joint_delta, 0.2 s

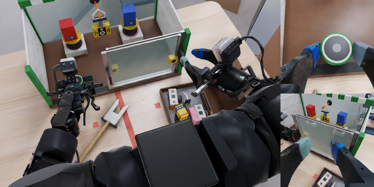R joints -20 94 -39 125 72 -21 41, 267 -174 280, 89 40 -21, 41 -91 0, 32. L joints -30 -13 40 49 -35 13 16, 437 114 61, 76 -9 -64, -12 -99 -1, 45. Camera -51 66 787, 45 -16 -88, -34 -94 0

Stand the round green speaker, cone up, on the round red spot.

R500500500500500500500501 L481512500461499481483488
